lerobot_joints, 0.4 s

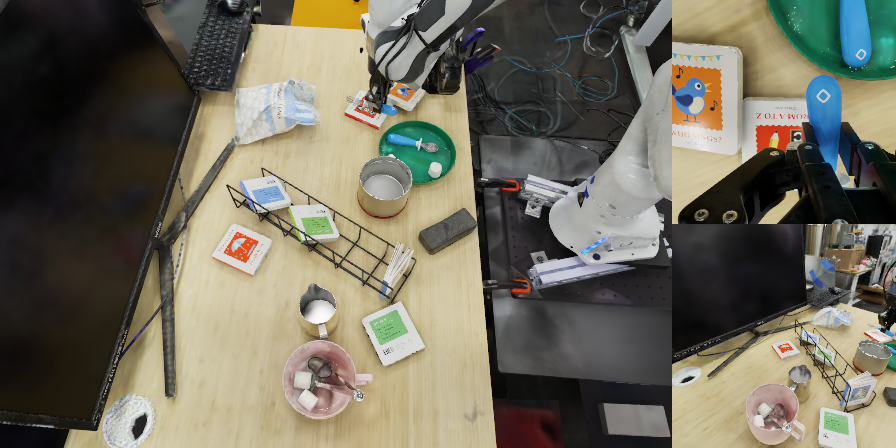R joints -12 17 -17 -133 9 150 -13, 448 -268 72, -1 -3 -100, 41 91 -3, 21. Camera 497 466 854, 3 -46 -89, -100 -8 0
{"j1.pos": -12.1, "j2.pos": 17.2, "j3.pos": -17.1, "j4.pos": -133.4, "j5.pos": 9.2, "j6.pos": 150.3, "j7.pos": -12.6, "grip.pos": 24}

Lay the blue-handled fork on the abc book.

{"j1.pos": -15.7, "j2.pos": 25.0, "j3.pos": -13.9, "j4.pos": -125.8, "j5.pos": 13.9, "j6.pos": 149.7, "j7.pos": -16.6, "grip.pos": 0}
